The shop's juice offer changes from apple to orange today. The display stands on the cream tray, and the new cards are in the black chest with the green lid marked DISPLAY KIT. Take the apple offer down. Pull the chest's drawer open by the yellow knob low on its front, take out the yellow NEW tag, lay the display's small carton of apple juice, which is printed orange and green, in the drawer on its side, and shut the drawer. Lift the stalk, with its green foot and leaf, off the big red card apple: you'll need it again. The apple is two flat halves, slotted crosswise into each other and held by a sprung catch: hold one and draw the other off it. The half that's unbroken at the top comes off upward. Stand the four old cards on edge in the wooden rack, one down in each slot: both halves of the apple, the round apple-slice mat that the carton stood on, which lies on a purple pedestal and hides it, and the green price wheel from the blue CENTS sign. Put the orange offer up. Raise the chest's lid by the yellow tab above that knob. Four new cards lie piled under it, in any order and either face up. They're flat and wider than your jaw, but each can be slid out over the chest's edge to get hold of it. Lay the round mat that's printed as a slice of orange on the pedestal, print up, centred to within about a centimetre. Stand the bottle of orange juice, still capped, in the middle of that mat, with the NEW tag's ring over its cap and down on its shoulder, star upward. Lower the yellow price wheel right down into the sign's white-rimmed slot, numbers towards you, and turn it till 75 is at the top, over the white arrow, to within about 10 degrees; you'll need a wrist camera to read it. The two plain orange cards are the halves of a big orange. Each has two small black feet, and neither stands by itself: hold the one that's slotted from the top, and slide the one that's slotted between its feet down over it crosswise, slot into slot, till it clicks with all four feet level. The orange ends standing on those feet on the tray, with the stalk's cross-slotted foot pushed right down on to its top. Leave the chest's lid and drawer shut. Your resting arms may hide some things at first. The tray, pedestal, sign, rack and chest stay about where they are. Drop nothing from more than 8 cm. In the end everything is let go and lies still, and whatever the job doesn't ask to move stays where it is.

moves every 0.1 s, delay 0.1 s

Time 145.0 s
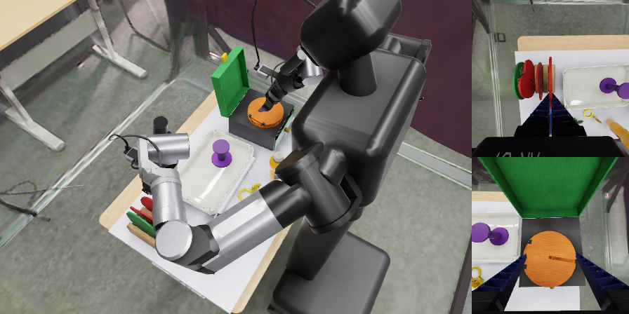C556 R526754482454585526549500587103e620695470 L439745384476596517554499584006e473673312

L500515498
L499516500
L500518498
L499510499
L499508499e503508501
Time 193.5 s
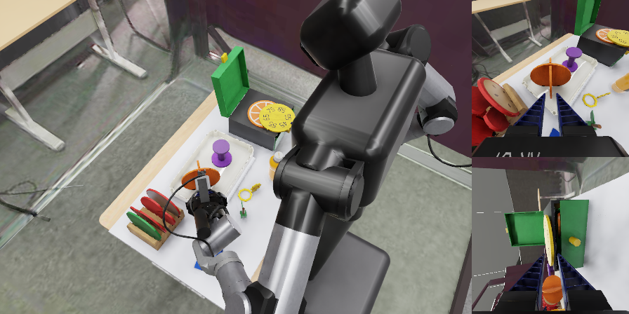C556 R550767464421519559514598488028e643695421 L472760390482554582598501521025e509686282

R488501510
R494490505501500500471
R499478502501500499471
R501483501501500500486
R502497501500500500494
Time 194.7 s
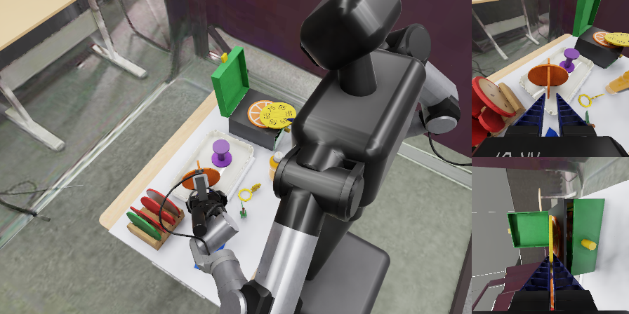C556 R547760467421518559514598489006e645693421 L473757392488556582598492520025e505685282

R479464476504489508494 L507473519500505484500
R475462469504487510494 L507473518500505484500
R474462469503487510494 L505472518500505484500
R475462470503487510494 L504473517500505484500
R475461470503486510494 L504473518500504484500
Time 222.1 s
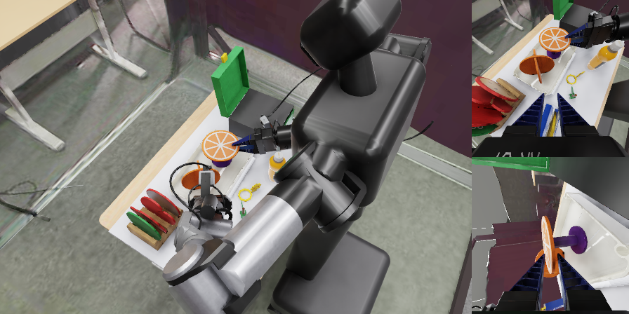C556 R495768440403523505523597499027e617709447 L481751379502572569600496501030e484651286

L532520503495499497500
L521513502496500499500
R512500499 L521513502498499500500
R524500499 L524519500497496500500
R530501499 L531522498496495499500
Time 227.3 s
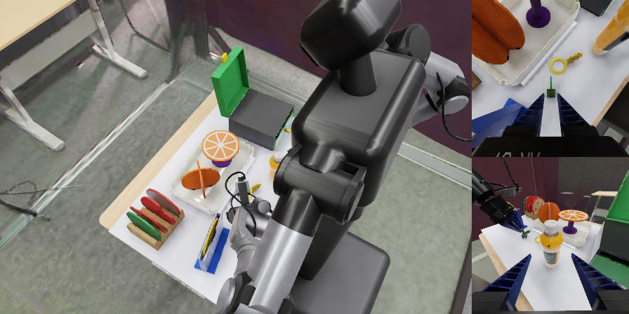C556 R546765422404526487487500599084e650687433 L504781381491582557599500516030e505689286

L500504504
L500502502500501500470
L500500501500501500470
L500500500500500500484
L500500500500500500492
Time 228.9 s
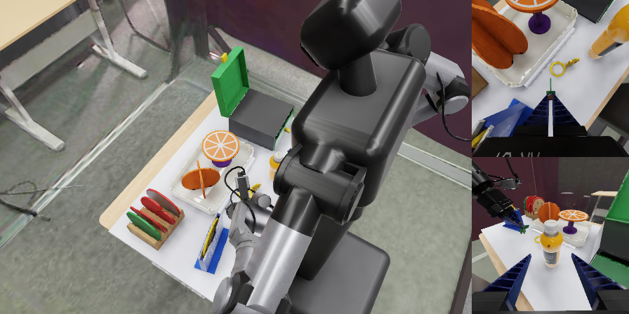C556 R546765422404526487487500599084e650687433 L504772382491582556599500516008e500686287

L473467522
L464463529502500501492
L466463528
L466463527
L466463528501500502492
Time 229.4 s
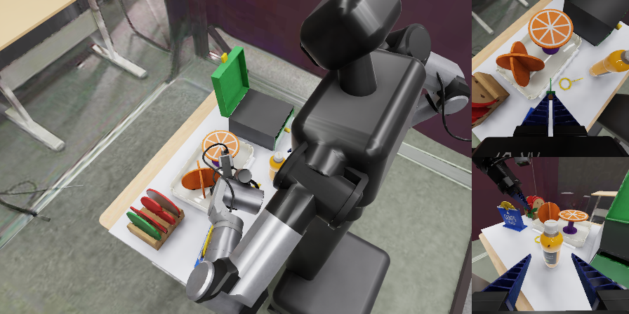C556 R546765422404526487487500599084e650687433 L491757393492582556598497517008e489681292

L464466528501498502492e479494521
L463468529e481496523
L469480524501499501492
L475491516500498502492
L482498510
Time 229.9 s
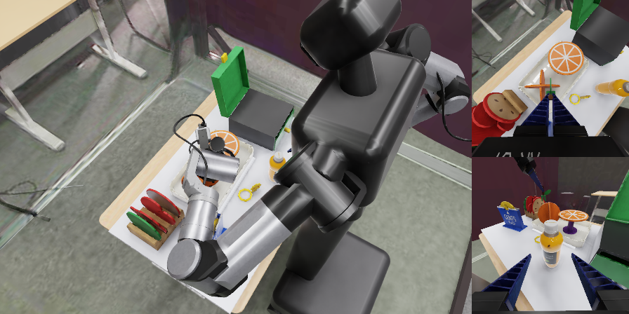C556 R546765422404526487487500599084e650687433 L475744406490582557598499520008e479678303

L486498509
L489499507
L491498506
L495499505500499500492
L496501503
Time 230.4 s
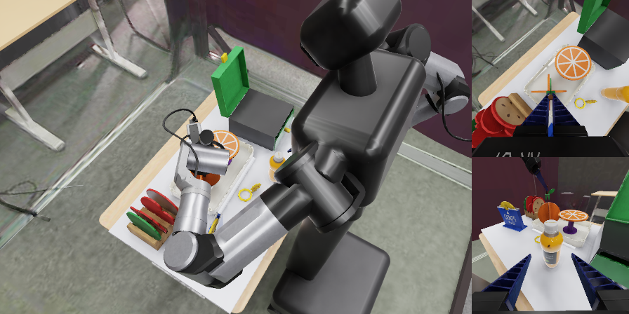C556 R546765422404526487487500599084e650687433 L469743409488582556598499521008e477678307

L497504502
L497506502
L498506502
L498505502
L499503501
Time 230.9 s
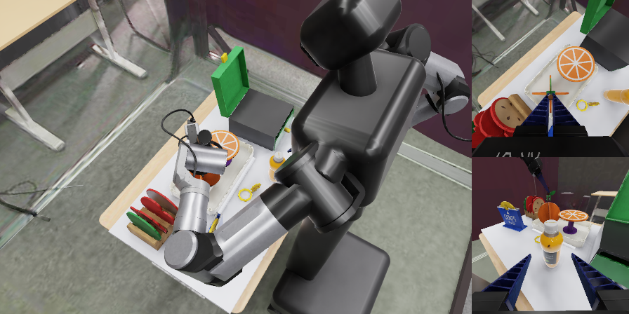C556 R546765422404526487487500599084e650687433 L467745410488582556598500522008e477679308

hold
hold
hold
L500501500
L500503500
L500507500
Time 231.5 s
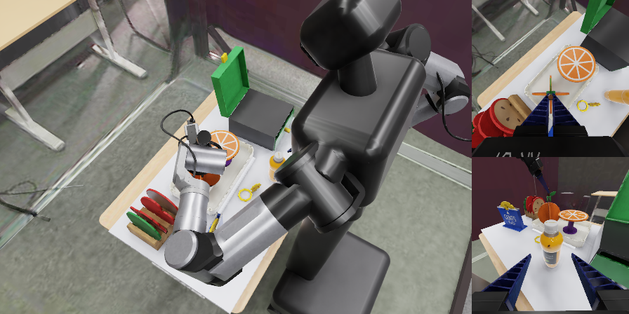C556 R546765422404526487487500599084e650687433 L467746410488582556598500521008e478680308

L501509500
L501509499
L501507500
L500506500
L500506500
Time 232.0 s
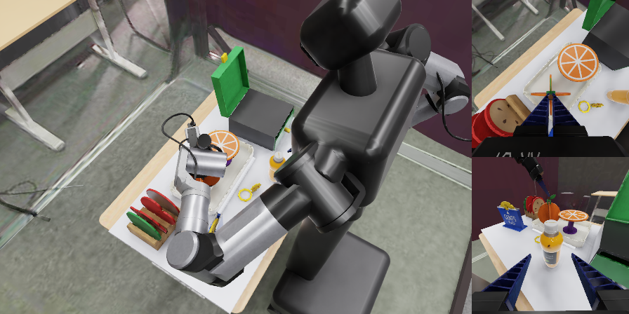C556 R546765422404526487487500599084e650687433 L467750410488582556598500521008e478681308

L501507499
L501506500
L501504500
hold
L501502499
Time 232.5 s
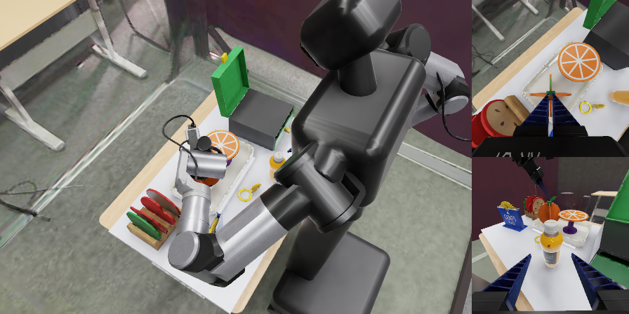C556 R546765422404526487487500599084e650687433 L467752411488582556598500521008e479682308

L501502499
L501502499
L501502498
L501502498
L501502499
L501502498
L501502498
L501502498
L501502498
L501502498
R490503499 L501502498499500500520
R480506498 L501502498499500500520
R480504498 L502492494500500500514
R486503498 L502484491
R490502498 L502484491
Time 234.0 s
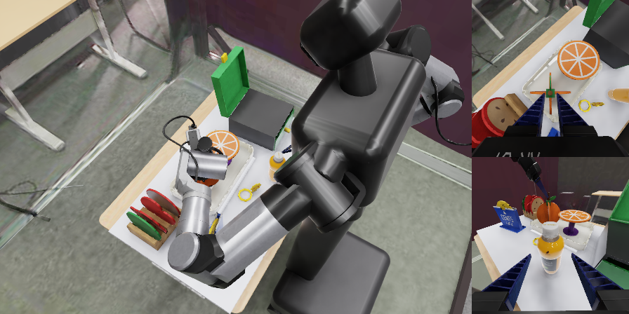C556 R540767421404526487487500599084e647691433 L468750409488582556598500521027e479681307

R492501499 L502487493
R494501499 L502489494
R496501499 L501492496
R495501498 L501497498
R493502498 L500499500
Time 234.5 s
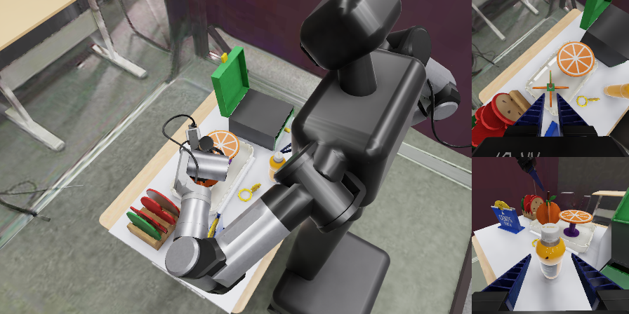C556 R536768421404526487487500599084e645693432 L469745405488582556598500521027e479677303

R493502499
R493502499
R493501498
R495500498
R497500499500500501460
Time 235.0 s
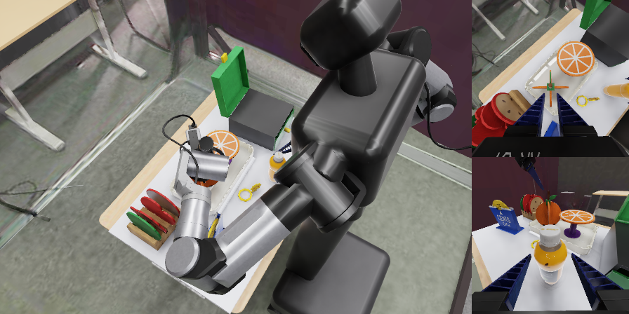C556 R533769420404526487487500599084e643695432 L469745405488582556598500521027e479677303

R499500500500500501460
R499500500500500500460
R499500500500500500460
R500500500500500500460
R500500500500500500460
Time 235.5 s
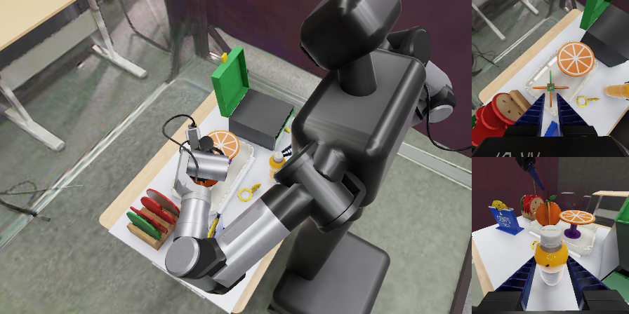C556 R533769420404526487487500599057e644694432 L468745405488582556598500521027e479675301

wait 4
R500484500 L503489495506503501500
R500468500 L507478490513507502500
R495457501 L509476486514508502500
R492457502 L510477486514507502500
R481465505499500503490 L508480488513506502500
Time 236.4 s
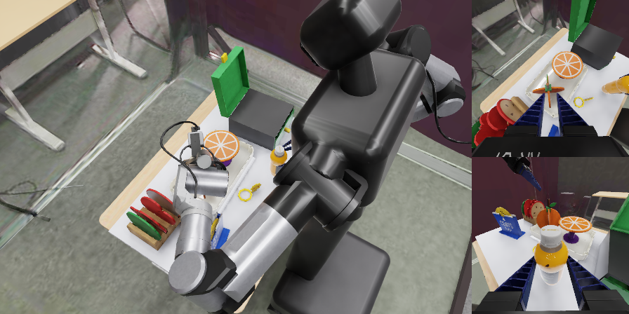C556 R533758421405527487487500599057e648690434 L471736402492570571599500512027e482667292

R472473509499499504490 L507484489510505501500
R469476511500499504490 L505485490509505501500
R469476510500499504490 L504493493505503501500
R469476510499499504490 L500502496
R469476510499499504490
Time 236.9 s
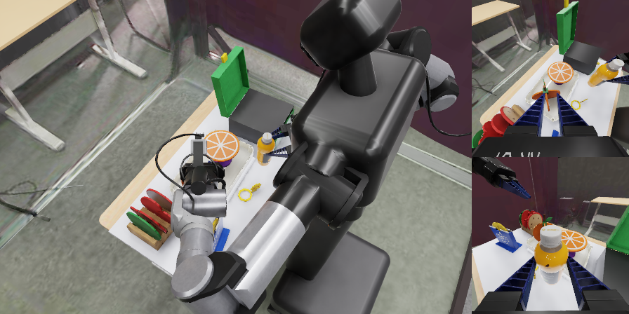C556 R520747425404524486486501599057e645691440 L474728398497558581600501504027e486654284

R468477510500499503490
R468477511
R468477511500499503490
R467482511
R466487512
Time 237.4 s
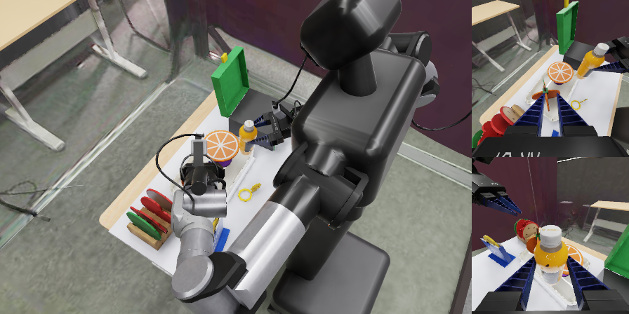C556 R505738431403522485485501599057e635697449 L474728398497558581600501504027e486655284

R466490513500500501490
R466495513501500499490
R468499511501500498490
R473499509
R479498507500500499490
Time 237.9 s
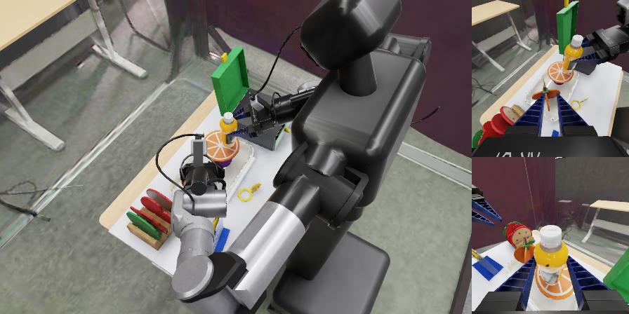C556 R489737438404524486486500599057e621703458 L474729398497558581600501504027e486655284

R488498503
R492501501
R493507501
R493506501500500500490
R494503500
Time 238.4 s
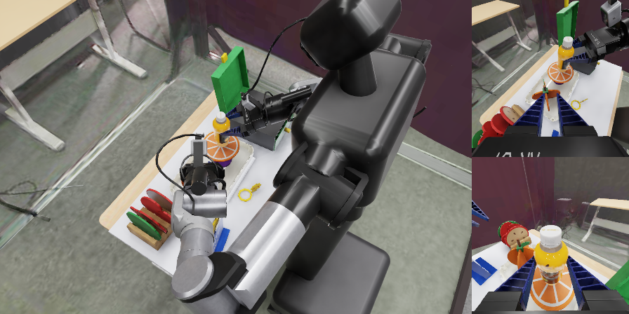C556 R484740441404526487486500599057e616704460 L474729398497558581600501504027e486655284

R496502500
R497503499
R498503498
R498503499
R498502499
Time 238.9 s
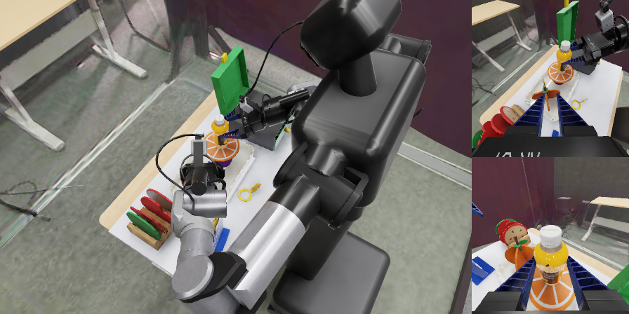C556 R483743441405527487486500599057e614705459 L474729398497558581600501504027e486655284

hold
hold
hold
hold
R500500499501500500528
R500500500500500500528
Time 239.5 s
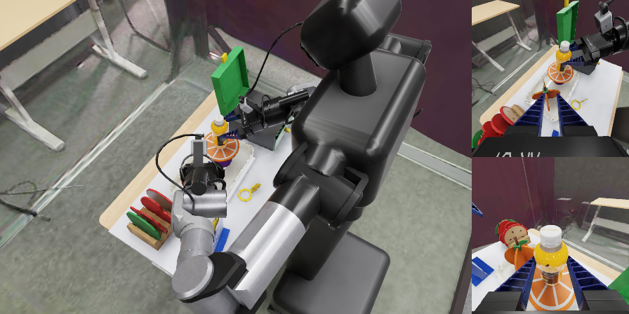C556 R482743441404526487486500599059e614705459 L474729398497558581600501504027e486655284

R501500500500500500523
R501500500500500500505
hold
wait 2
R514495502
R529491505
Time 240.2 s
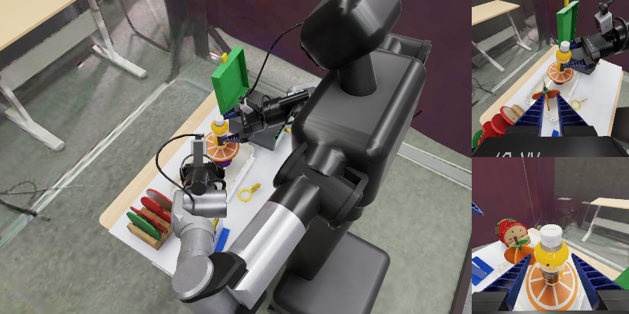C556 R483743440404526487486500599084e615705459 L474729398497558581600501504027e486655284

R525493505
R524499499501499498460
R530503494501497496460
R523504496501498497460
R514511489501497495474
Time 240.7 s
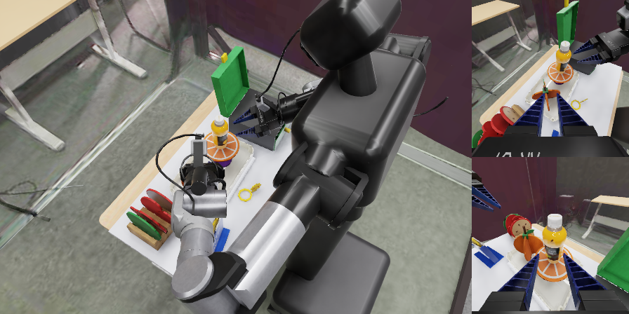C556 R497743440406529485484499599044e626698461 L474729398497558581600501504027e486655284

R513520482503495493487
R514522480503494493500
R514523481502494492500
R514525481503494491500
R513523481503494492500
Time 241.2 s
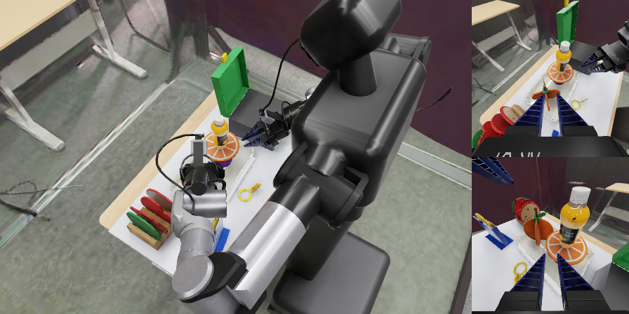C556 R505753431412542478475498597025e626697463 L474729398497558581600501504027e486655284

R514523481503494492500
R515525480503494491500
R514523481502495492500
R513523481502495492500
R514524481503494492500
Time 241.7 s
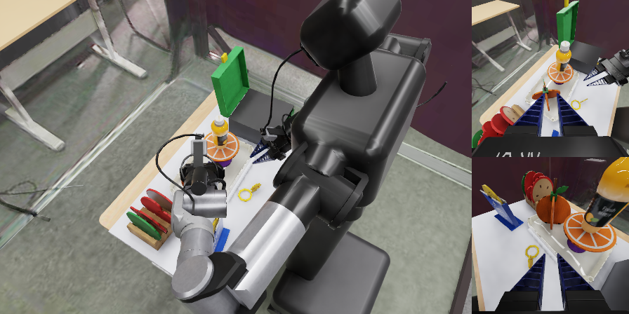C556 R512766421422556472465498594025e623698464 L474729398497558581600501504027e486655284

R512521482503495493500
R507513489501497496500
R506510491501497496500
R507512492502497496500
R506511491501498497500e497505494
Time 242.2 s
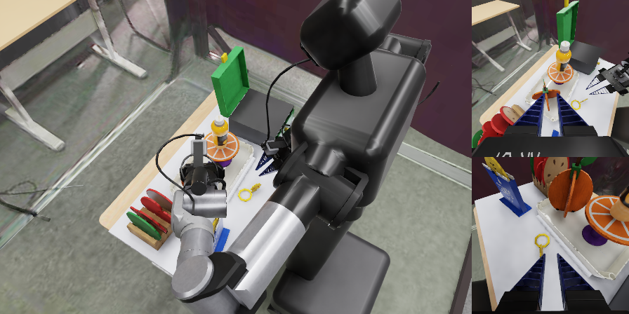C556 R518775413431566468457499590025e619701463 L474729398497558581600501504027e486655284

R505509494501498497500
R504507495501499497500
R502505496501499498500
R502505496501499498500
R503505497501499498500
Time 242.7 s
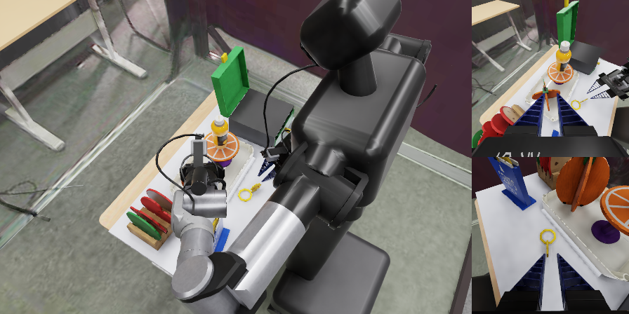C556 R520778411435569468455499589025e618702462 L474729398497558581600501504027e486655284

R503504496500498499500
R502505496500498499500
R501503499
hold
hold
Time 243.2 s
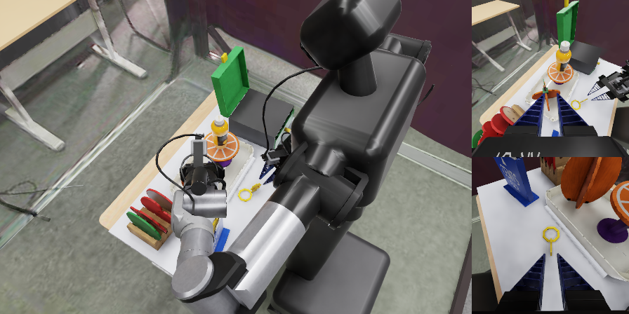C556 R521780409437570467453500588025e616703461 L474729398497558581600501504027e486655284

hold
R495505498
R492510496501501500500
R492510496
R496507498
R495505498
R495504497
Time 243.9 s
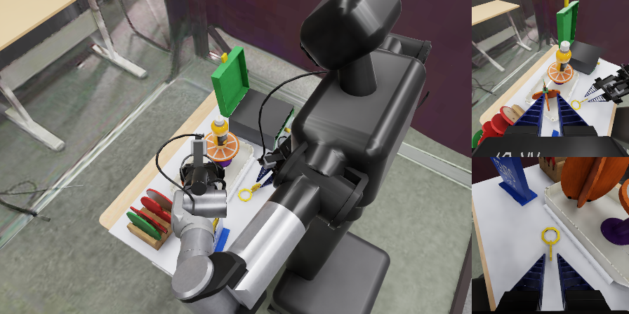C556 R518784408437571468454499589025e614705459 L474729398497558581600501504027e486655284

R495505498
R495505498
R495504498
R496504498
R498502499500500500474
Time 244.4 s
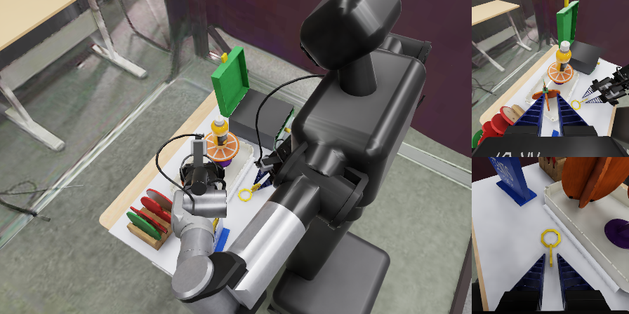C556 R516786407437571468454499589025e612707457 L474729398497558581600501504027e486655284

R499500499500500500474
R499500500500500500489
hold
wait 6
R500490499
R500479499
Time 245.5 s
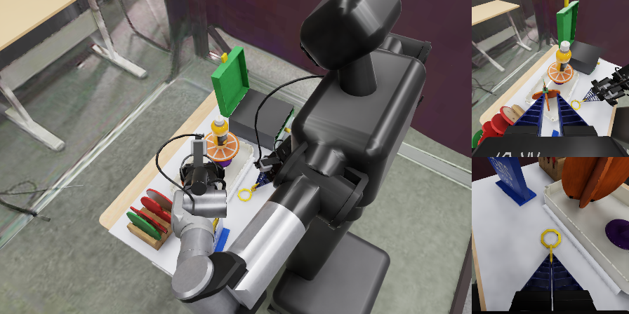C556 R516786406437571468454499589004e611707458 L474729398497558581600501504027e486655284

R499474500
R499474500
R492465509499499501496
R484456517498498502496
R478450523499498503496
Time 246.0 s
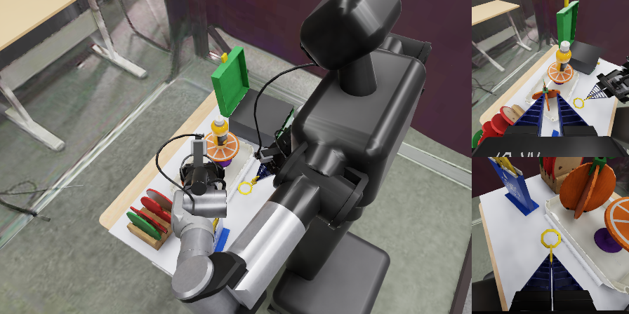C556 R514772408438571466453501588004e611703463 L474729398497558581600501504027e486655284

R480450521498498503496
R480449520499498503496
R482449520500499503496
R483448519500499503496e488478522
R484449520500498502496
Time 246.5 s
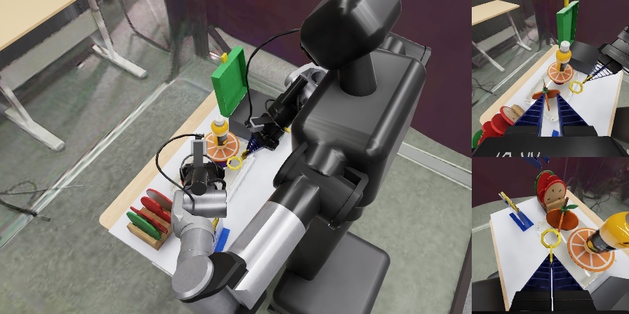C556 R505744420437568462450502587004e603690480 L474729398497558581600501504027e486655284

R484448522501499503496
R485448523502499503496
R488452526502500502496
R487455532503501501496
R491473533504502499496
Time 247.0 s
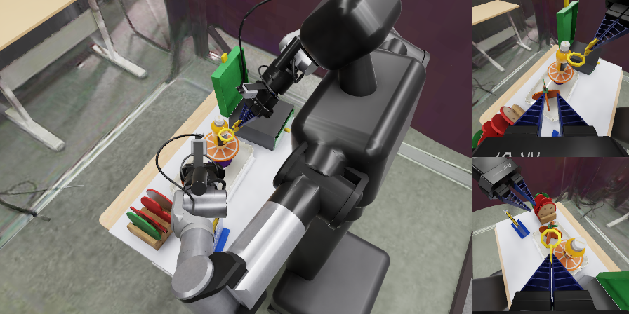C556 R499722430436567462449501586004e598677489 L474729398497558581600501504027e486655284

R493488531504503499496e501488505
R497497524502503498496e502495502
R497498520501502498496
R498498517502502498496
R498498512
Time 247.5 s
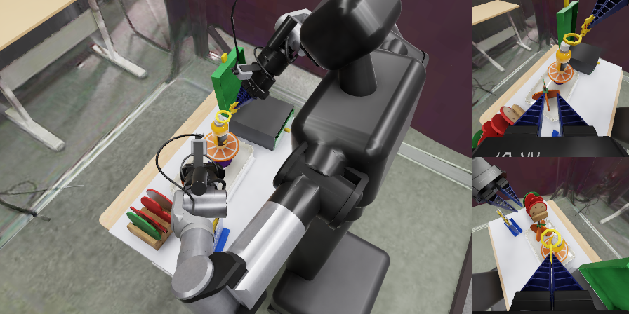C556 R497717443437571467452499588004e598670492 L474729398497558581600501504027e486655284

R497501505
R495504503
R494504501500500499496
R494504501
R495504501
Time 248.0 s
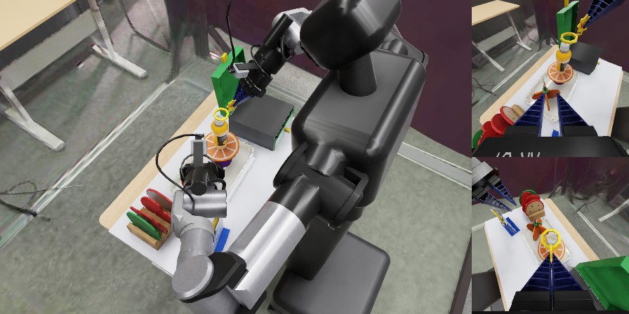C556 R495718445438572468453499588004e596670493 L474729398497558581600501504027e486655284

R496505502501501500496
R496503502
R499501500
hold
hold
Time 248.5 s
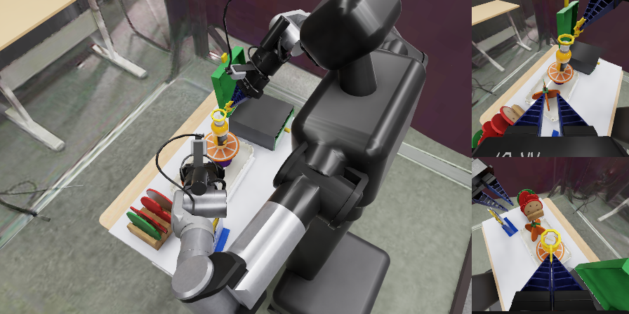C556 R493720446438572469454498589004e595671492 L474729398497558581600501504027e486655284

hold
R500504500499500500496
R501508500497501501496
R501512500
R501513501
R500511500
R500506500
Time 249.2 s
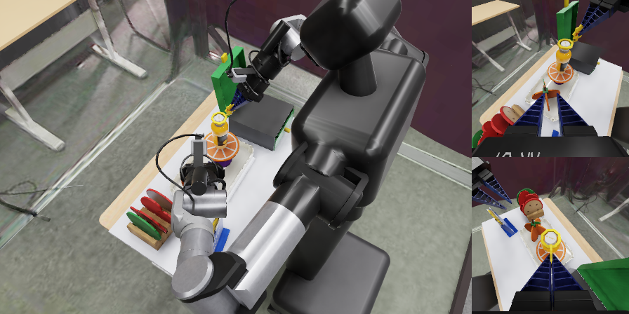C556 R494724446437571468455500589004e597673491 L474729398497558581600501504027e486655284

R500505500
R500506500
R500507500
R500507500
R500507501
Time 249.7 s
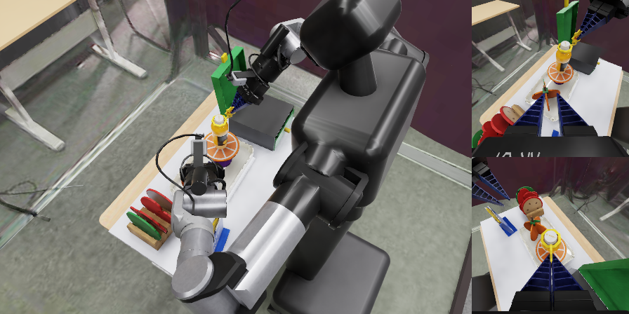C556 R494727445437571468455500589004e597675491 L474729398497558581600501504027e486655284

R500504500
hold
hold
hold
R500501500500500500521
R500501500500500500521
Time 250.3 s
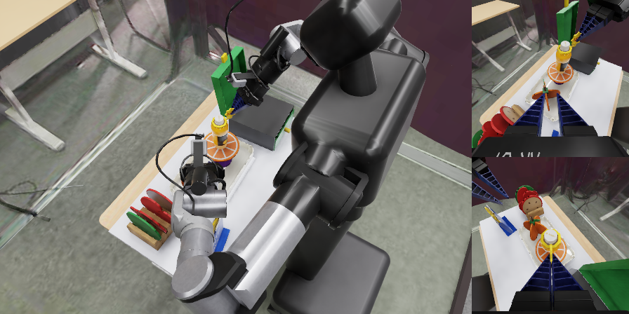C556 R494728445437571468455500589007e597675490 L474729398497558581600501504027e486655284

R500500501500500500515
hold
hold
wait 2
R511488506
R522475512
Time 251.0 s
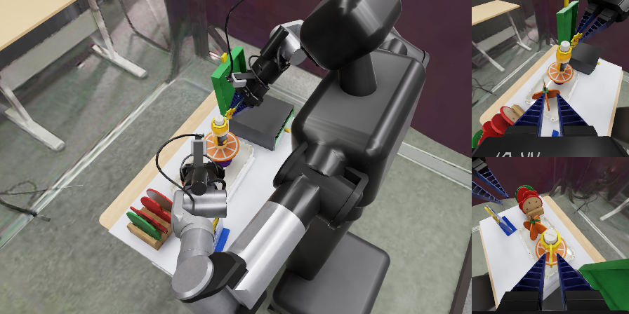C556 R495728446437571468455500589024e598675490 L474729398497558581600501504027e486655284

R514482508
R503495501
R501500498
hold
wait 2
R484484505497500502520
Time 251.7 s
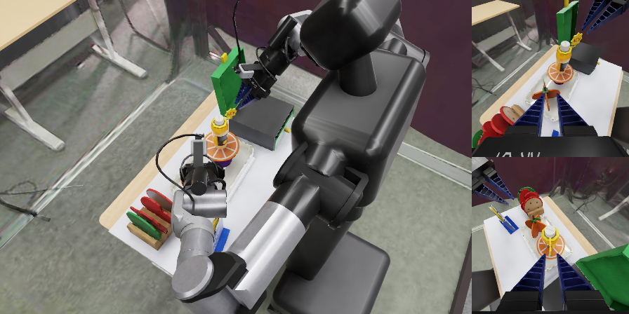C556 R499722449437571468455500589024e602668492 L474729398497558581600501504027e486655284

R468468512495500503520
R457463521495501506510
R456467523494501506500
R464478526494502505500
R471485527495503505500
